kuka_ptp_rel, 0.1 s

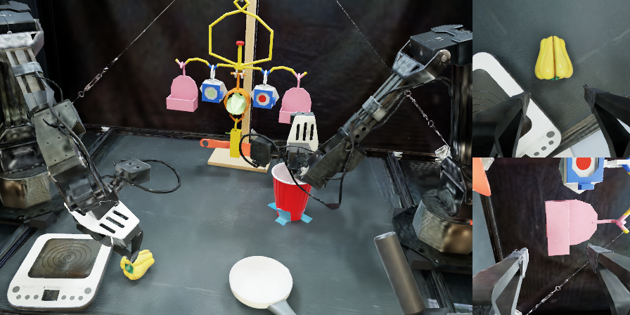R joints 12 14 40 -87 92 55, 152 -139 191, 99 16 0, 0 0 100, 62. L joints -47 12 18 23 68 -119, -209 169 82, 33 -19 -93, -49 -87 0, 57. Camera -808 -98 618, 88 9 -47, 12 -99 4

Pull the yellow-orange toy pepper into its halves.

R: GRIP(62.6)
L: GRIP(57.9)
